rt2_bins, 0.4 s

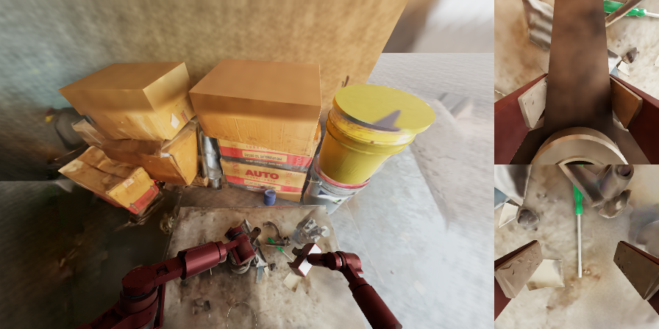R 430 -237 76, 24 23 -94, 70 -71 0, 74. L 461 15 151, 11 -9 -99, -61 -79 0, 53. Base. Camera 228 -1 1014, 66 0 -75, -1 -100 0

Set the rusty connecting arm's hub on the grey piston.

0 128 128 128 128 128 128 0 128 126 128 128 127 127 215 128 128 128
